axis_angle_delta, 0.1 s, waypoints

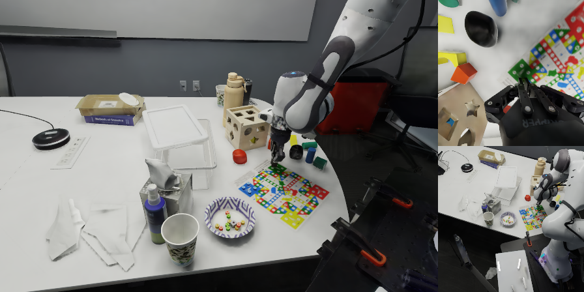R 526 -158 30, 1 -1 -100, -72 69 -1, 11. Camera 167 515 590, 58 -59 -56, -70 -72 4

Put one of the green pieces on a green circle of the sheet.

position: 0.4 0.2 -1.0; rotation: 0.59 0.29 0.75 1.2; gripper: 0.0
